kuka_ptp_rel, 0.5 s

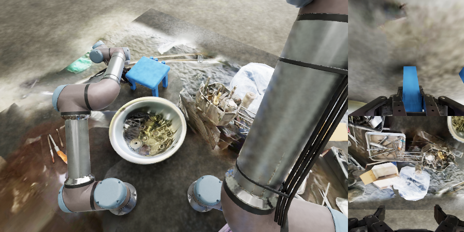R joints -72 -77 -47 -119 82 17, 262 -469 720, 40 -29 -87, 58 81 0, 88. L joints 128 -32 44 -77 -124 131, 736 215 62, -34 -58 -74, 86 -51 -1, 31. Camera -105 -47 974, 52 -3 -85, -3 -100 1

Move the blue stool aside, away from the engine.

L: PTP_REL {A1 0.38, A2 0.03, A3 -4.04, A4 5.52, A5 -1.30, A6 1.30}
L: GRIP(0.0)
